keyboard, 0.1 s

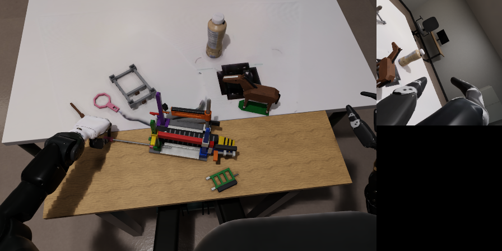R 381 556 339, -59 1 81, 37 -89 28, 35, tips -1 89 172, -2 142 179, -14 100 120, -32 100 120, -50 102 118. L -256 846 373, 19 98 -4, 16 1 99, 10, tips -1 105 161, -4 136 172, 7 102 116, 26 106 115, 44 111 111. Camera 872, 0 90 45, 100 0 0

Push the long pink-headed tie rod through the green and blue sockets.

R> z4 L> d3 x10
